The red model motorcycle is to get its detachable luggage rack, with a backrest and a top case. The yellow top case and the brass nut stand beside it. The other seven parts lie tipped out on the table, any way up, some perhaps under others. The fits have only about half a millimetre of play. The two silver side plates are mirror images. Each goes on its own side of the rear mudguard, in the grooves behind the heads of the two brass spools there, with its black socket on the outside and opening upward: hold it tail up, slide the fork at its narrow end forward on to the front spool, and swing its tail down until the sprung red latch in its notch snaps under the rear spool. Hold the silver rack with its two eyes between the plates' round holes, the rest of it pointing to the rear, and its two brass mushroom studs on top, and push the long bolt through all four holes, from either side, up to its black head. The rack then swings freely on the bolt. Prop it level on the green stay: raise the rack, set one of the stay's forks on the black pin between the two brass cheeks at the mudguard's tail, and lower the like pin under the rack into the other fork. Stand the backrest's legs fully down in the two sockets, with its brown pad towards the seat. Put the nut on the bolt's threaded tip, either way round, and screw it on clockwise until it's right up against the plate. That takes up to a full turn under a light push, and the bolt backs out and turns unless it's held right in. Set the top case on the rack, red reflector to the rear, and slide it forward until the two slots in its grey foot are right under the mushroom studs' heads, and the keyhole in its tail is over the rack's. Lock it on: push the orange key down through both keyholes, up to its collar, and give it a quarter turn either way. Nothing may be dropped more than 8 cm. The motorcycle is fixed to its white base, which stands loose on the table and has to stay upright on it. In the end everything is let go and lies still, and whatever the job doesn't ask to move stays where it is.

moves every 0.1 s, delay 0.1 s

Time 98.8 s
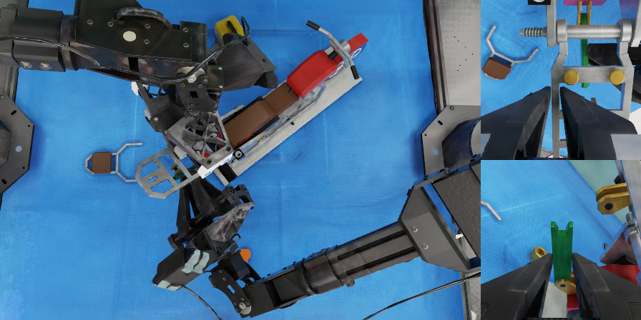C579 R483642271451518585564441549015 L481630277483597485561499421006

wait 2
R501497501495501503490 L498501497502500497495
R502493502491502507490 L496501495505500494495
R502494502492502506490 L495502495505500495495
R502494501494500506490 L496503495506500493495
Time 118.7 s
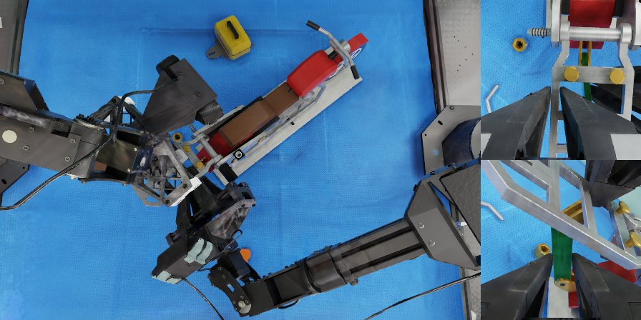C579 R484642272452523585568449552014 L480634277525594523564502423006

R501500503496501503490
R501500501497500502490
hold
hold
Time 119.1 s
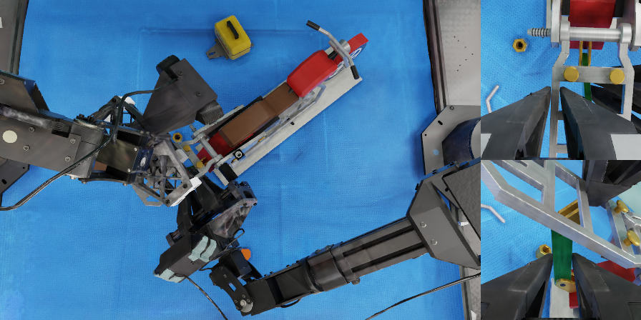C579 R484641272451523584569451553014 L480634277525594523564502423006

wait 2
L499500499500500499495
L499499499501500498495
L499499499502500497495
L499500499502500497495
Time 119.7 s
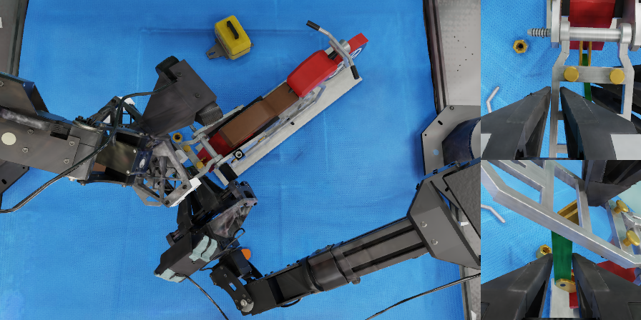C579 R484641272451523584569451553014 L480634277526593525564502423006

hold
L500501498501500498495
L499502499502500498495
L500502498
